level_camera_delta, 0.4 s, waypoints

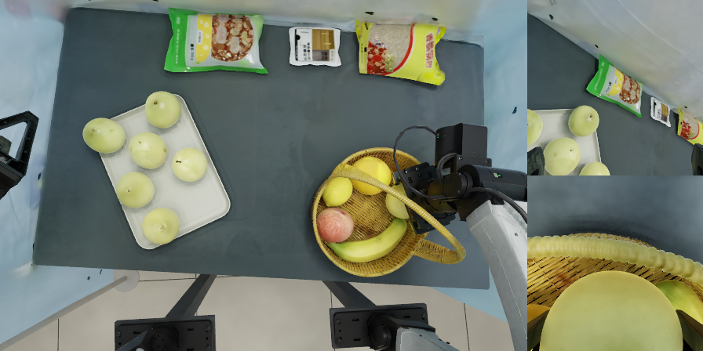R 309 640 15, 5 100 -4, 30 -5 -95, 74. L -296 378 86, 23 53 82, 78 -60 17, 92. Camera 711, 2 99 10, 100 -2 0

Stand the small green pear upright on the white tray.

R495454501501494502494 L500500500500500500501
